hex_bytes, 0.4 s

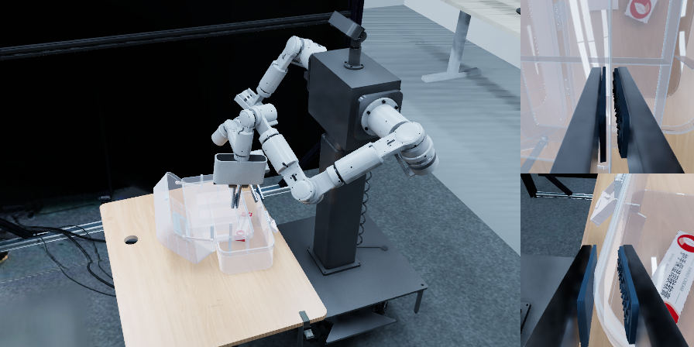R -6 1184 1571, 35 51 -79, -91 -2 -41, 13. L -84 1074 1392, -14 99 -2, 97 14 20, 4. Camera 1279, 0 56 83, 100 0 0

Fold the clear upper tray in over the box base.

800800800800800800FBA7FC91A8147E78057FBFB5
